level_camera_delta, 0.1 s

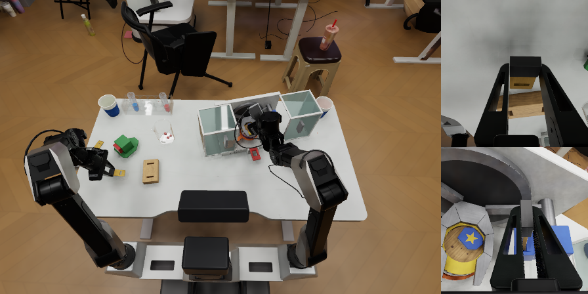R 162 722 581, -5 31 95, 85 -48 21, 10. L -429 849 387, 22 97 7, 1 -8 100, 26. Camera 896, 1 86 51, 100 -1 0

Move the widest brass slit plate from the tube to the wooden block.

R494478482502501501490 L514475512527518523488
